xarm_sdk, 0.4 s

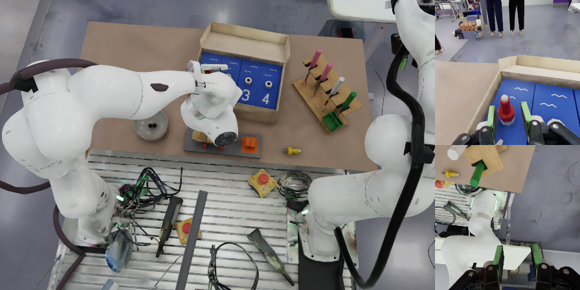R 345 -523 392, -47 -12 -87, 28 -96 -2, 41. L 437 41 146, 90 23 -37, 25 -97 1, 34. Camera -248 -25 1162, 37 1 -93, 8 -100 1
right.set_servo_cartesian([345.3, -522.7, 391.5, -178.7, 29.3, 16.6])
right.set_gripper_position(422)
left.set_servo_cartesian([437.4, 41.4, 146.2, 179.2, -68.3, 14.9])
left.set_gripper_position(350)

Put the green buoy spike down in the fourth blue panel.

right.set_servo_cartesian([345.3, -522.9, 391.6, -178.7, 29.3, 16.7])
right.set_gripper_position(415)
left.set_servo_cartesian([408.0, 36.5, 180.0, 179.9, -68.4, 14.6])
left.set_gripper_position(345)
